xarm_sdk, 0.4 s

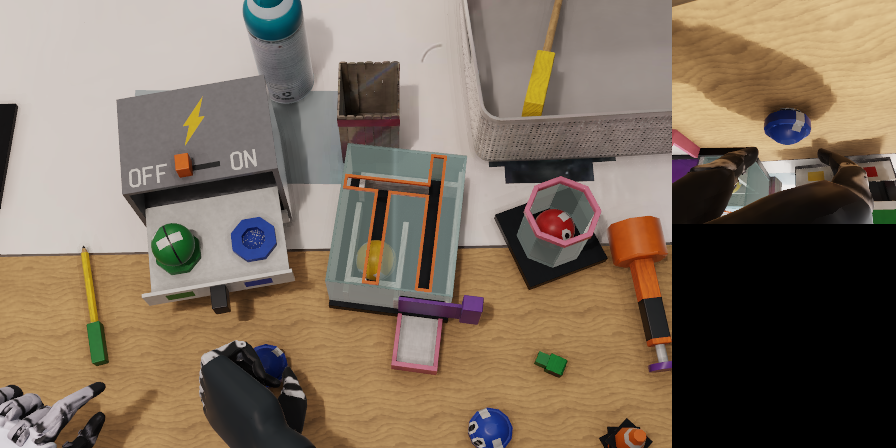R 377 131 43, 61 -15 -78, 22 98 -1, 51, tips -17 87 169, -16 157 178, -33 104 137, -39 104 115, -53 104 115. L 320 276 113, 45 -77 -46, 35 -32 88, 53, tips 42 99 150, 42 174 146, 50 117 106, 63 116 91, 86 113 82. Camera 192 -1 876, 38 6 -92, 2 -100 -6
right.set_servo_cartesian([376.8, 130.6, 43.5, -179.0, 38.7, 168.1])
right.set_gripper_position(651)
right.move_thumb(-17.0, 86.9, 169.0)
right.move_index(-16.1, 157.2, 177.8)
right.move_middle(-33.4, 104.3, 136.7)
right.move_ring(-38.9, 104.0, 115.1)
right.move_little(-53.4, 104.1, 114.7)
left.set_servo_cartesian([319.9, 276.2, 113.0, 117.5, 7.0, 34.0])
left.set_gripper_position(752)
left.move_thumb(41.6, 99.3, 150.0)
left.move_index(42.2, 173.7, 145.6)
left.move_middle(50.0, 116.7, 106.5)
left.move_ring(62.7, 115.9, 91.3)
left.move_little(85.6, 113.5, 82.0)

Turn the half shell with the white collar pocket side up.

right.set_servo_cartesian([379.5, 129.7, 32.6, -179.3, 38.3, 168.2])
right.set_gripper_position(735)
right.move_thumb(-17.0, 87.2, 169.0)
right.move_index(-16.1, 156.7, 177.8)
left.set_servo_cartesian([319.8, 276.0, 112.9, 117.6, 7.0, 34.0])
left.set_gripper_position(850)
left.move_thumb(41.6, 99.6, 150.0)
left.move_index(42.2, 173.4, 145.7)
left.move_middle(50.1, 116.7, 106.6)
